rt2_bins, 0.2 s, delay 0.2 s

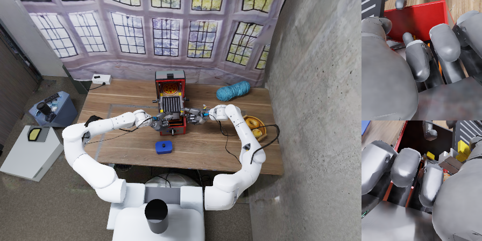R 586 -51 205, 5 100 0, 0 0 100, 50, tips -50 -135 238, -47 -196 239, -15 -137 142, 7 -135 145, 23 -142 130. L 571 13 187, 48 -87 -10, -17 2 -99, 21, tips -36 148 229, -35 178 230, -12 139 145, 10 140 147, 28 145 133. Camera -161 -49 1350, 52 0 -86, 4 -100 2

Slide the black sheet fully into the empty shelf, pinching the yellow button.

0 128 128 127 128 128 128 113 128 128 128 128 128 128 128 128 128 128 128 128 128 128 128 108 126 130 128 127 129 189 128 128 128 128 128 128 128 128 128 128 128 128 128 128 128
